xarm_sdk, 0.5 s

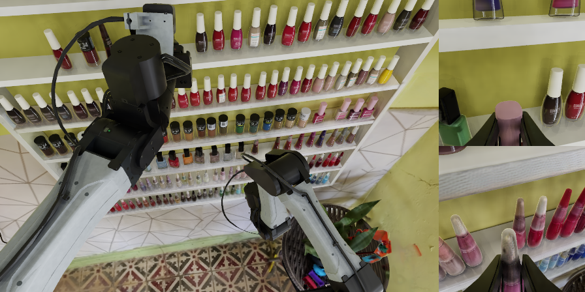R 419 -182 -199, 87 -31 -37, -34 -94 0, 16. L 424 68 372, 99 -17 -4, -17 -99 -1, 17. Camera -28 40 677, 57 -9 -82, -15 -99 0
right.set_servo_cartesian([418.8, -182.3, -199.3, -179.4, -68.0, -20.3])
right.set_gripper_position(142)
left.set_servo_cartesian([424.2, 68.1, 372.0, -160.3, -87.8, -29.3])
left.set_gripper_position(148)

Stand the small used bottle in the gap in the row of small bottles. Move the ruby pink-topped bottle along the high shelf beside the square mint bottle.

right.set_servo_cartesian([422.3, -182.8, -205.0, -180.4, -68.2, -19.7])
right.set_gripper_position(93)
left.set_servo_cartesian([424.2, 68.1, 372.3, -163.9, -87.9, -25.7])
left.set_gripper_position(97)
